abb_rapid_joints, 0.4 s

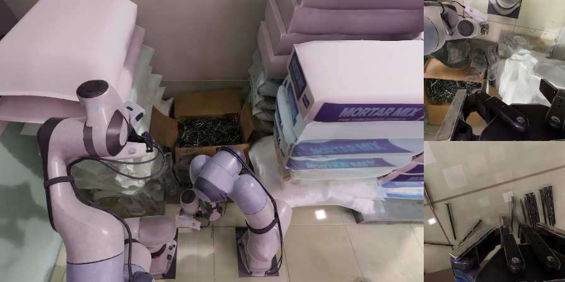R joints 55 36 -4 -145 -58 182 124, 172 86 16, -1 0 -100, 23 97 0, 15. L joints 4 -53 -1 -121 0 73 -7, 231 260 679, 8 1 -100, -17 99 0, 88. Camera -176 0 1379, 54 -3 -84, -2 -100 2
T_ROB_R: MoveAbsJ [55.2,35.5,-3.6,-145.5,-58.5,181.6,124.3], vmax, fine, tool0;
T_ROB_R: g_MoveTo 15.5;
T_ROB_L: MoveAbsJ [3.8,-53.2,-0.7,-120.9,-0.2,73.1,-6.5], vmax, fine, tool0;
T_ROB_L: g_MoveTo 87.8;

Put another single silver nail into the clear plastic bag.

T_ROB_R: MoveAbsJ [55.7,37.1,-4.1,-144.1,-58.7,182.3,124.5], vmax, fine, tool0;
T_ROB_R: g_MoveTo 15.8;
T_ROB_L: g_MoveTo 87.9;
